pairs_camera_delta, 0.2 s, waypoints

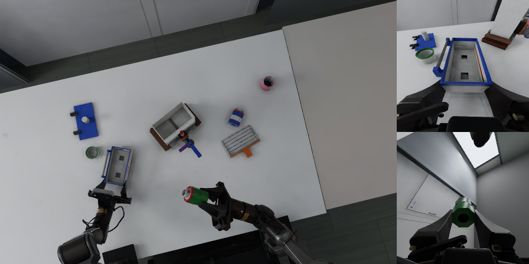R 14 197 1095, -85 -35 -40, 7 67 -74, 45. L -323 194 1456, 16 -78 61, 98 18 -3, 76. Camera 1499, 0 -15 -99

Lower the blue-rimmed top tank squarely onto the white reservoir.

R: position x=-1 y=-1 z=+0 rotation rx=+0.1 ry=+0.0 rz=+0.0 grip=-45 | L: position x=+1 y=-7 z=-49 rotation rx=+0.2 ry=+0.0 rz=+0.0 grip=-41
